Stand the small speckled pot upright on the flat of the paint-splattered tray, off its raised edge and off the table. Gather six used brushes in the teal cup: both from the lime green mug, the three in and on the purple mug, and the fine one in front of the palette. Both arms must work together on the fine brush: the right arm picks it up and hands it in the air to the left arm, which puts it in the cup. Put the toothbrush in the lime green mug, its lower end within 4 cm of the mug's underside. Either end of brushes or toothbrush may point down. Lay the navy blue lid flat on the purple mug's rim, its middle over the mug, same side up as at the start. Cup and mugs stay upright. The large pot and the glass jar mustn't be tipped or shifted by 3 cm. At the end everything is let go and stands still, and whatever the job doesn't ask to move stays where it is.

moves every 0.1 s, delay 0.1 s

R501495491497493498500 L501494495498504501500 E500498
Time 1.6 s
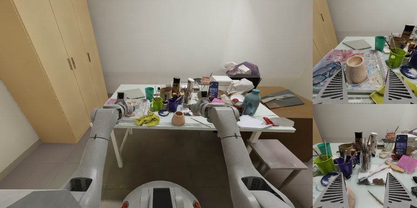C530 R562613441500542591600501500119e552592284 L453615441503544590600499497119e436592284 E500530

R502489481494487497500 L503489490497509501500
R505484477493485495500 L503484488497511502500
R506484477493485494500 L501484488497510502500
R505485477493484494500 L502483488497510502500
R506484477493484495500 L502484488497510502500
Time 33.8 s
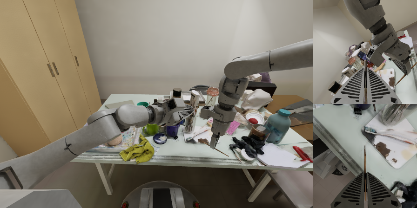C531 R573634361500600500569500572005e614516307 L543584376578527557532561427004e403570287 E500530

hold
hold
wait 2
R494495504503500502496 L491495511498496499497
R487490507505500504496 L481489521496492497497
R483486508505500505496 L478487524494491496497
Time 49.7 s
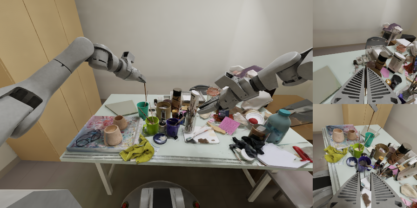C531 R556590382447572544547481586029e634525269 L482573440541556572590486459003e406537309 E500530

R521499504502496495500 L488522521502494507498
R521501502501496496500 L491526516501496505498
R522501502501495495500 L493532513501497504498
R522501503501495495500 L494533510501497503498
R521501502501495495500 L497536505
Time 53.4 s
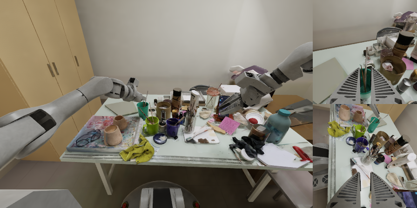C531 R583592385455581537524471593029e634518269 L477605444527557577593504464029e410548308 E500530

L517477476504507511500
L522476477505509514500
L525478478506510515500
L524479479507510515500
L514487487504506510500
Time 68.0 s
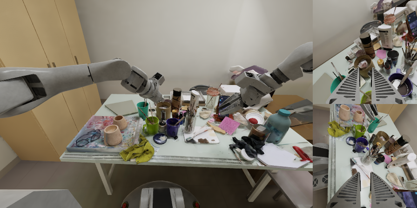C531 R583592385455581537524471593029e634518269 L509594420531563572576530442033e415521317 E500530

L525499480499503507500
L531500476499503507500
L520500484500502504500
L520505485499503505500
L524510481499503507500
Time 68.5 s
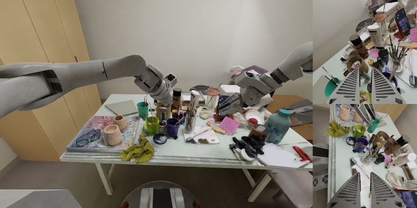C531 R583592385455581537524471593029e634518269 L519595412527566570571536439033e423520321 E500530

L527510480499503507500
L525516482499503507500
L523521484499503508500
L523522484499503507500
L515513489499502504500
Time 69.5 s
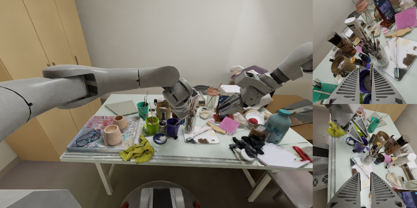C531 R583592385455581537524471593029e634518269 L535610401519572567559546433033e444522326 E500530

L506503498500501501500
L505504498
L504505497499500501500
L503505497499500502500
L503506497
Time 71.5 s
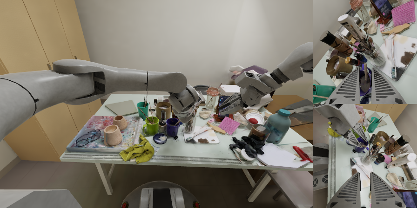C531 R583592385455581537524471593029e634518269 L539617403517573566556548433033e452520326 E500530

L505522517500501501500
L503514510500501501467
L501506503500501500467
L500502500500500500487
L499502500500500500495
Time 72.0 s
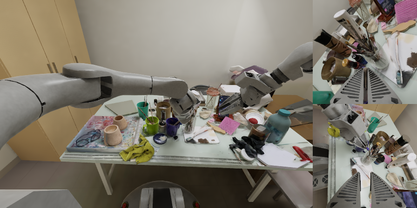C531 R583592385455581537524471593029e634518269 L540622407517573566556548432007e456522326 E500530

L499503500500500501495
L500503499500500501495
L501485496500499499495
L503466494500498498495
L501450497501495493495
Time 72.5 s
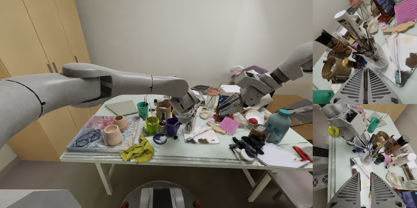C531 R583592385455581537524471593029e634518269 L541617405518573566558546433007e454520326 E500530

L497445499501493489495
L494444500500491487495
L493443500500490487495
L494466501501494493495
L497489502501498498495
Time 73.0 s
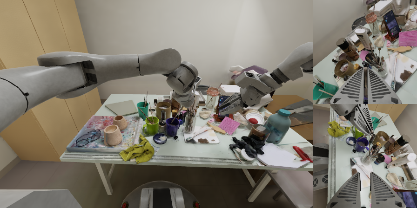C531 R583592385455581537524471593029e634518269 L540592404522569569573535441007e444515325 E500530

hold
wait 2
L488493508500498498495
L478486516500497496495
L473483520500496495495
L472482522501496496495e478482494
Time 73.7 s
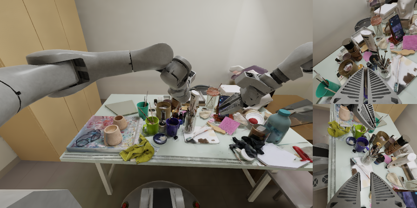C531 R583592385455581537524471593029e634518269 L533588409523569569577531444007e438513324 E500530

L472482522501497496495e479480493
L473477523501497495495
L471480522501496495495
L471481523501496496495
L472482522501496496495
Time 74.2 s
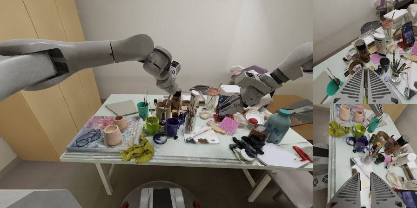C531 R583592385455581537524471593029e634518269 L520581418524567571582525448007e428508321 E500530

L471481522501496496495
L470482522501496496495
L470482522501496496495
L470483522500496496495
L469484522500496495495
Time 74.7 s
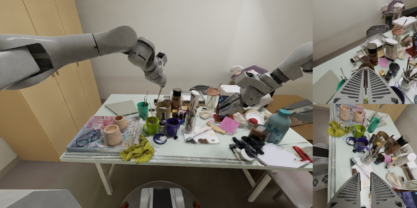C531 R583592385455581537524471593029e634518269 L508574427524565572586519453007e421506318 E500530

L470484521501497496495
L469490522501496496495
L468494522501496495495
L472497519501496495495
L473505518500496496495
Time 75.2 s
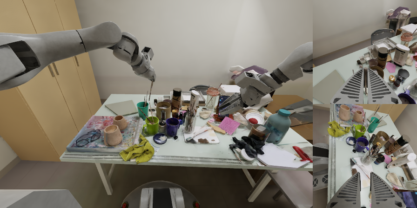C531 R583592384455581537524471593029e634518269 L493569438525562574591512459007e415506315 E500530

L472511520500496495495
L474512518500496496495
L476520514500497497495
L479527513500497497495
L480528511500497497495
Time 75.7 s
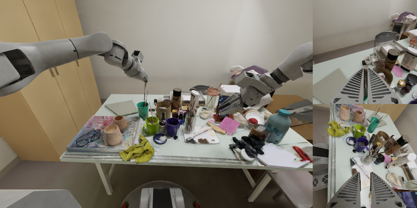C531 R583592384455581537524471593029e634518269 L481576446526560576593505464006e412511314 E500530

L486531508500498498495
L488535507500498498495
L490534505e498523501
L493535503e499523501
L498541499
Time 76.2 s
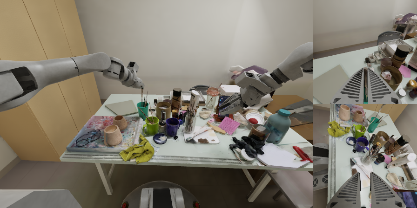C531 R583592384455581537524471593029e634518269 L476590449525558577594503467006e411519314 E500530

L501538498
L501523499
L501519500
L501518500
L501519499
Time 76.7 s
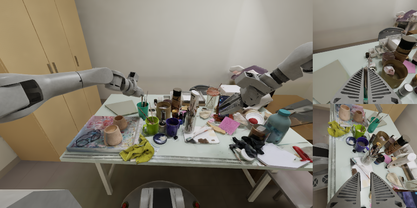C531 R583592384455581537524471593029e634518269 L476603449525559577595502467006e411525315 E500530

L501516500
L501513500
L501510500
L501508500
L501508500
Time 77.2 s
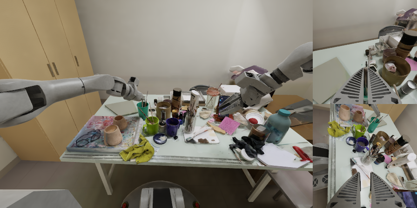C531 R583592384455581537524471593029e634518269 L476609449525559577595502467006e412528315 E500530

L501508500
L501508500
L501506500
L501504499
hold
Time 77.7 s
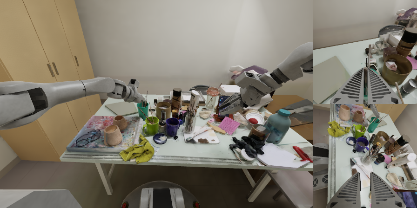C531 R583592384455581537524471593029e634518269 L476611449525559577595502467006e413529315 E500530

hold
hold
hold
hold
hold
L501500500500500500525
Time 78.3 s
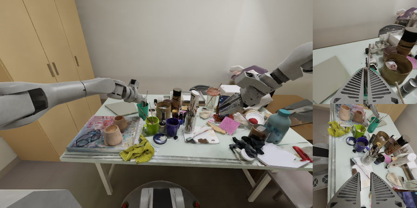C531 R583592384455581537524471593029e634518269 L476612449525559577594503467006e413529315 E500530

L501500500500500500525
L500500500500500500519
hold
hold
hold
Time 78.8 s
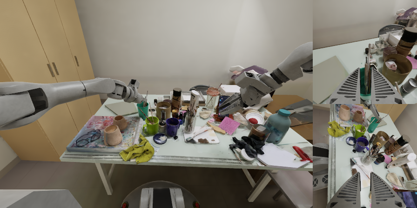C531 R583592385455581537524471593029e634518269 L476612449525559577594503467029e413529315 E500530

hold
R487508500500506501508 L499495496499500499500
R474516501499513502508 L498490492
R477514498499511502505 L497490494
R479515498498511502509 L497489494499500499500
R473517500498515503509 L497487492498500498500
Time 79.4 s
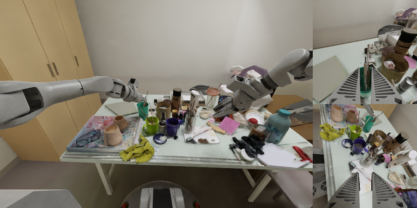C531 R574597386458580544540473588039e634518269 L476609446526560576594501466029e410528314 E500530

R479516498498511501505 L497488495
R479519495498510501509 L497490495498500498500
R474519499499514503508 L499489493496501497500
R479518496498510501505e496488515 L499489495497501498500
R479520495497510501509e494486519 L499489495497500498500
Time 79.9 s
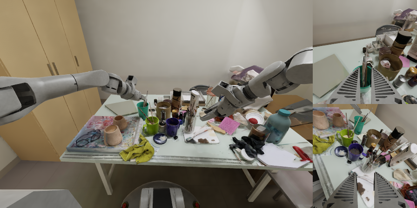C531 R562604385466579550560477577050e633516275 L476605443529562573594497465029e408525312 E500530

R473517500499514502508 L501490493496501497500
R477515499499510501505 L501491495497501497500
R476519496498510502509 L500492496496500497500
R471518499499514503509 L502493494495501496500
R476517497499509502505 L503493496496501496500
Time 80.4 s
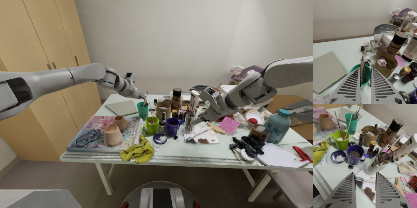C531 R550611387475578557578481560064e628513286 L476602439534565568593490464029e407522312 E500530

R475518496498509502509 L503495496495501496500
R471518499498514503508 L505495494494501495500
R475516497499510502505 L504494496496501496500
R475519496499510502509 L505497495496501496505
R470518499499514503509 L506499493494502495505
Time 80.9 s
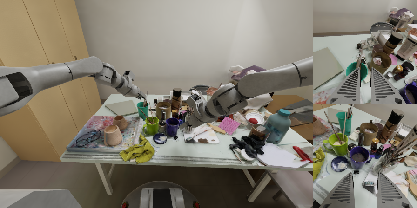C531 R539618387483578560589485544074e620515299 L478601437539568562591481464031e408520312 E500530

R475517497498510503505 L505498495495502496500
R476519497498510502509 L505499495495501497500
R473518500499515503508 L507502492494501495500
R475516497499511503505 L506501493495501496500
R475519496498511503509 L505503493495501496500
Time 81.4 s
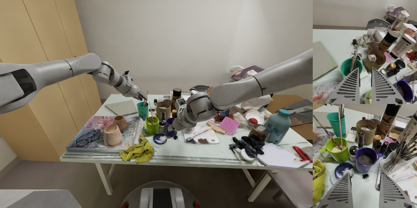C531 R528624387492579561596491525085e608521312 L480602434545570555589472463033e410519314 E500530

R472518500498514503508e458509527 L508504491494502495500
R476516498499510502505e462501522 L506504493495502497500
R477512500500510501509 L506503494495501497500
R478514500499512502509 L506503494495501496500
R474513500499510503505 L505504493495501496500
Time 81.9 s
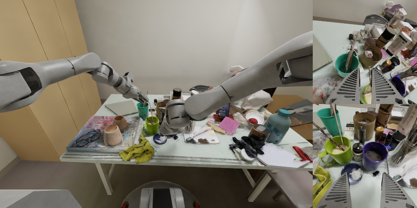C531 R517632387501580560600495504097e592525321 L483604431550572548586464464033e413518316 E500530

R484507500500506501500e471494509 L503501496497501498500
R487505500500505501508e474493507 L503501497498501498500
R487504503501505501508 L503501497498501498500
R488504503501505501505 L502502496497501499500
R490506499500505501500 L501502497497501499500
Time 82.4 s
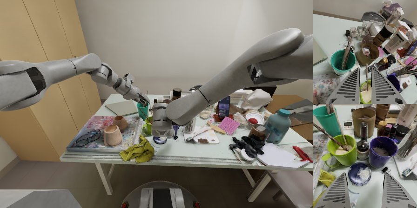C531 R509636387507581559600498492106e577525326 L484606429555572543583458465033e416518317 E500530

R492505499499504501500e480492503 L502500498e503503501
R493504499499503501500e479486503 L501500498499500499500e500503500
R492498505502502501500 L501504497
R493499504501503501500 L501503497498500499500
R495503501500503500500 L503500498
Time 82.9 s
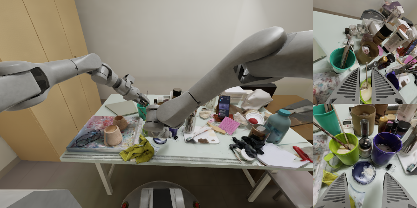C531 R506638387509581558599499486106e570524327 L485607428556572541583456465033e417519318 E500530

R495502500e487495501 L502500498
R497501499e490493501 L502499498
R499497503 L502498499
R500498502 L501498499
hold
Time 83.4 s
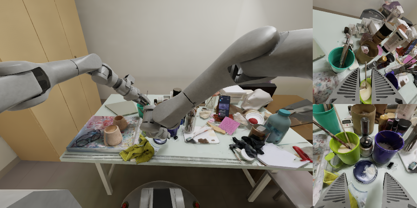C531 R504639386510581557599499484106e567523327 L485607428556572541583456465033e418519318 E500530

hold
hold
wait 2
R502509507 L506507505
R503518514 L512515510
R503525515499500500500 L517522511500501500500
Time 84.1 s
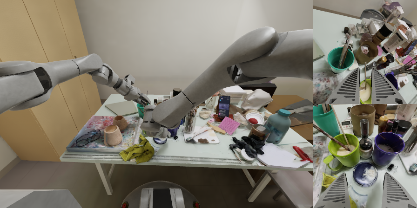C531 R505641390510581558599500483106e566525327 L487609430556572541582455466033e421519320 E500530

R501526514 L518523511
R501517507499500500460 L512514506500500500467
R500509499499500500460 L506506502500500500467
R499504497500499500460 L502502500500500500486e505501501
R498503497500499500460
